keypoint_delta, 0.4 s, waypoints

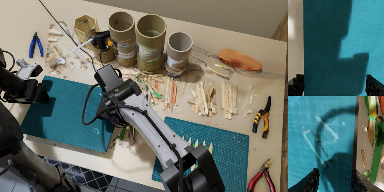R -110 738 249, -31 95 7, 92 32 -24, 41. L -355 733 308, 27 96 -3, 96 -27 -10, 70. Camera 802, 0 91 40, 100 0 0

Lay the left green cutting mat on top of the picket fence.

R543487489481482513469492524 L570508475522482493528501486
